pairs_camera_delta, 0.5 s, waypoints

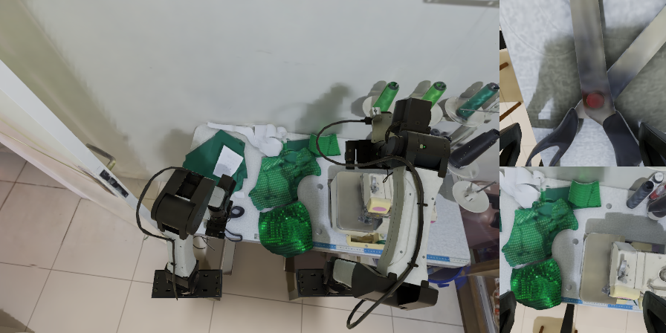R 298 -28 721, 1 -1 100, 100 -1 -1, 98. L -107 211 1049, -1 50 87, 19 -85 49, 94. Camera 1048, 0 -46 -89

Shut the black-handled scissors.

L: position x=+4 y=-6 z=+9 rotation rx=+2.7 ry=+0.6 rz=-0.2 grip=-3
